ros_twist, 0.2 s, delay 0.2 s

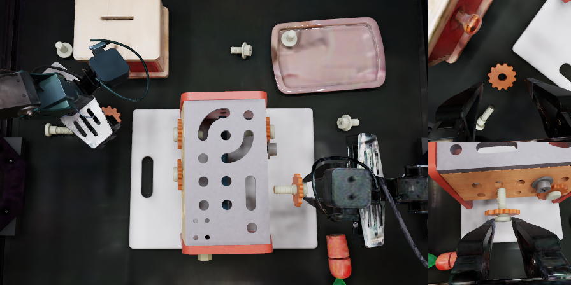R -6 -141 134, -1 63 -78, 100 2 0, 23. L 133 219 49, 12 -16 -98, -77 -63 1, 60. Camera 1 4 698, 12 1 -99, 0 -100 -1

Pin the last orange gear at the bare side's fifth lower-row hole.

right_twist: {linear: {x: 0.000, y: 0.000, z: 0.000}, angular: {x: 0.00, y: 0.00, z: 0.00}}
right_gripper: {position: 0.000}
left_twist: {linear: {x: 0.000, y: 0.000, z: 0.000}, angular: {x: -0.03, y: 0.01, z: 0.00}}
left_gripper: {position: 0.061}
